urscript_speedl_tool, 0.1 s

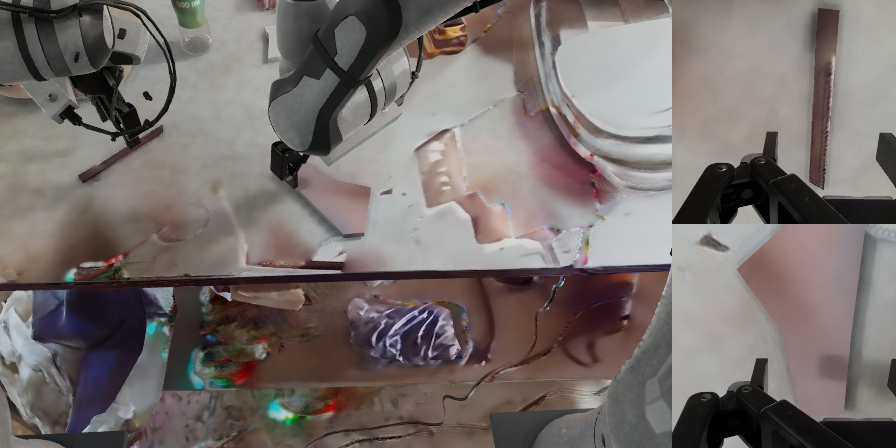R -15 780 603, 0 100 0, -75 0 -67, 88. L -337 775 675, 1 100 0, -69 0 73, 75. Camera 833, 2 84 54, 100 -3 0

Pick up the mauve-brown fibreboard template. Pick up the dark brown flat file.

speedl(in_tool([-0.006, 0.000, 0.026, 0.00, 0.00, 0.00]), a=5) # right
rq_move(0) # right
speedl(in_tool([-0.005, 0.008, 0.024, 0.00, 0.00, 0.00]), a=5) # left
rq_move(112) # left
